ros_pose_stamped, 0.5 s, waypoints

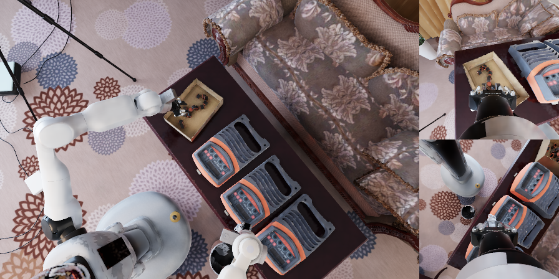R 545 -200 163, 8 6 -99, 79 60 11, 25. L 647 390 85, 49 -9 -86, -19 -98 0, 36. Camera 500 -24 1447, 11 16 -98, 84 -55 0
right_pose: {position: {x: 0.5447, y: -0.2002, z: 0.1628}, orientation: {x: 0.443, y: 0.895, z: 0.047, w: 0.024}}
right_gripper: {position: 0.0248}
left_pose: {position: {x: 0.6467, y: 0.3905, z: 0.0850}, orientation: {x: 0.961, y: -0.092, z: 0.259, w: 0.024}}
left_gripper: {position: 0.0358}

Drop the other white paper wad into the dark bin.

right_pose: {position: {x: 0.4489, y: -0.3150, z: 0.1538}, orientation: {x: 0.430, y: 0.903, z: 0.016, w: 0.007}}
right_gripper: {position: 0.0000}
left_pose: {position: {x: 0.6455, y: 0.3926, z: 0.0849}, orientation: {x: 0.961, y: -0.092, z: 0.258, w: 0.022}}
left_gripper: {position: 0.0356}
